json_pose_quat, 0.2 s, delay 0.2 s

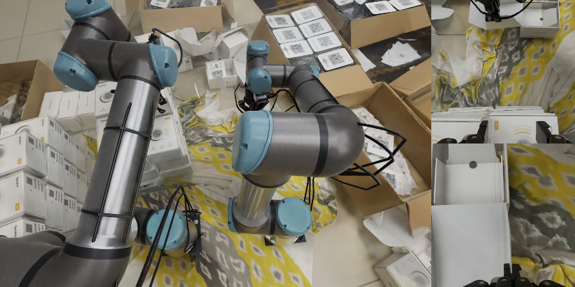R 453 -153 128, -22 -2 -97, -7 100 0, 3. L 372 181 410, 4 -25 -97, -99 -15 0, 56. Camera -111 41 973, 46 -2 -89, -9 -100 -2
{"right": {"position": [0.453, -0.153, 0.128], "rotation": [0.112, 0.035, -0.993, 0.004], "gripper": 0.003}, "left": {"position": [0.372, 0.181, 0.410], "rotation": [0.086, 0.753, -0.645, 0.097], "gripper": 0.056}}

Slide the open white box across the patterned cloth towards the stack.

{"right": {"position": [0.504, -0.056, 0.130], "rotation": [0.103, 0.082, -0.991, 0.010], "gripper": 0.000}, "left": {"rotation": [0.086, 0.754, -0.644, 0.097]}}
